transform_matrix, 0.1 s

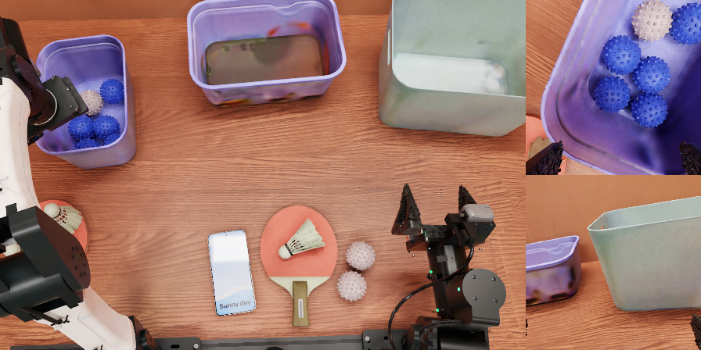R 242 -258 183, 100 0 -3, -1 -99 -16, 93. L 399 381 182, 25 10 -96, 53 -85 5, 68. Camera 20 34 893, 35 -1 -94, -3 -100 0
right matrix: 0.029 -0.009 1.000 0.242 -0.158 -0.987 -0.004 -0.258 0.987 -0.158 -0.030 0.183; gripper: 0.093
left matrix: 0.809 0.529 0.255 0.399 0.521 -0.847 0.103 0.381 0.271 0.049 -0.961 0.182; gripper: 0.068

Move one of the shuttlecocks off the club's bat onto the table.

right matrix: 0.028 -0.009 1.000 0.242 -0.158 -0.987 -0.004 -0.258 0.987 -0.157 -0.029 0.183
left matrix: 0.813 0.532 0.239 0.351 0.523 -0.846 0.104 0.391 0.257 0.040 -0.966 0.183; gripper: 0.056
